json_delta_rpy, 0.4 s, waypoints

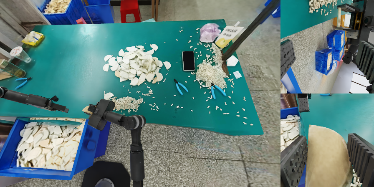R 628 -103 111, 26 89 -37, 96 -29 -2, 41. L 616 29 134, -12 -89 -45, -5 -44 89, 66. Camera 489 -444 686, 39 11 -91, 8 -99 -8

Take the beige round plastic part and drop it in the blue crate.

{"right": {"position": {"x": -11.7, "y": 32.6, "z": 1.6}, "rotation": {"roll": 1.6, "pitch": -2.1, "yaw": 8.1}, "grip": 0.00}, "left": {"position": {"x": 2.5, "y": -43.3, "z": -8.2}, "rotation": {"roll": -0.1, "pitch": -0.1, "yaw": -0.7}, "grip": 0.45}}
